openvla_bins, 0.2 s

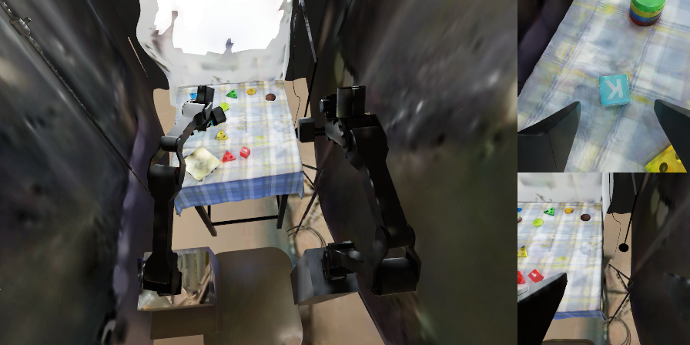R 190 -139 744, -7 -33 94, 99 -10 4, 86. L -234 -188 1054, -25 -2 97, 88 -41 22, 66. Camera 872, -1 -49 -87

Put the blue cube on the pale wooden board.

128 128 128 128 128 128 255 126 128 134 129 127 128 187
